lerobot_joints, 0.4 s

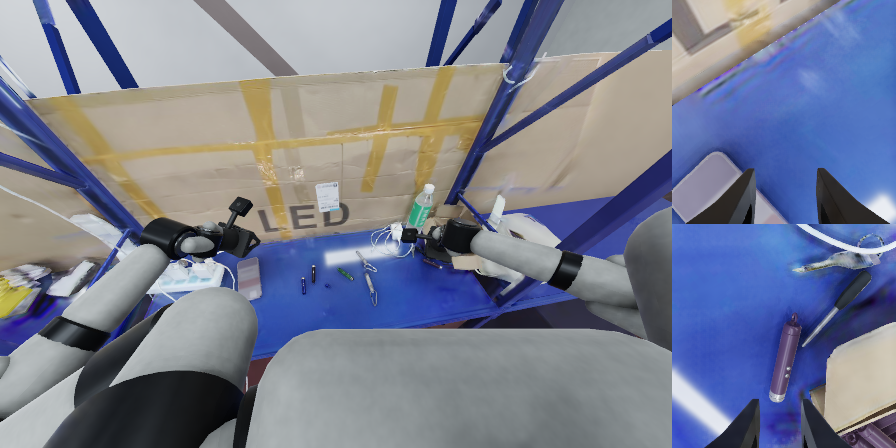R joints -22 55 -48 -119 -22 64 -45, 473 -245 89, 26 -12 -96, 90 -32 29, 18. L joints 29 69 34 -137 58 53 -14, 460 307 175, 58 -28 -77, -42 -91 1, 26. Torso joints 696. Base. Camera 66 62 652, 70 1 -72, 0 -100 -1
{"right_j1.pos": -22.4, "right_j2.pos": 55.5, "right_j3.pos": -48.4, "right_j4.pos": -118.9, "right_j5.pos": -22.1, "right_j6.pos": 63.9, "right_j7.pos": -45.3, "right_grip.pos": 20, "left_j1.pos": 28.8, "left_j2.pos": 68.6, "left_j3.pos": 33.8, "left_j4.pos": -136.7, "left_j5.pos": 57.9, "left_j6.pos": 53.4, "left_j7.pos": -14.1, "left_grip.pos": 29, "t1.pos": 695.8, "forward.pos": 0.0, "left.pos": 0.0, "turn_left.pos": 0.0}

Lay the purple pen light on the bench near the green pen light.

{"right_j1.pos": -14.7, "right_j2.pos": 49.3, "right_j3.pos": -38.1, "right_j4.pos": -119.5, "right_j5.pos": -17.9, "right_j6.pos": 75.8, "right_j7.pos": -37.6, "right_grip.pos": 21, "left_j1.pos": 28.8, "left_j2.pos": 68.6, "left_j3.pos": 33.8, "left_j4.pos": -136.7, "left_j5.pos": 57.9, "left_j6.pos": 53.4, "left_j7.pos": -14.1, "left_grip.pos": 29, "t1.pos": 695.8, "forward.pos": 0.0, "left.pos": -0.1, "turn_left.pos": 0.0}
